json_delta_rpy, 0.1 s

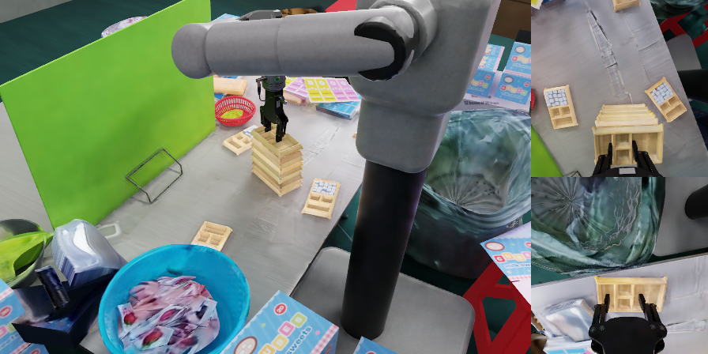R 153 -417 24, 0 0 -100, 20 98 0, 54. L 326 -60 146, 1 0 -100, -91 41 -1, 35. Camera -169 837 849, 39 -67 -64, -87 -50 -1

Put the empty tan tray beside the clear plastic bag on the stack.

{"right": {"position": {"x": -0.3, "y": -0.4, "z": -1.1}, "rotation": {"roll": 0.0, "pitch": 0.1, "yaw": 0.1}, "grip": 0.73}, "left": {"position": {"x": 0.4, "y": 0.1, "z": -1.4}, "grip": 0.37}}
